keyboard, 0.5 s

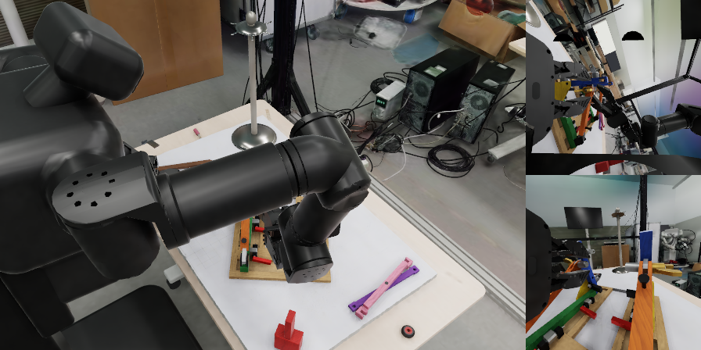R -10 838 799, -33 21 92, 1 97 -22, 32. L -88 837 811, 100 1 -4, -4 35 -93, 43. Camera 977, 0 70 72, 100 0 0

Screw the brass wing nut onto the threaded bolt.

L> d10 f4 s2 k2 l2 x7
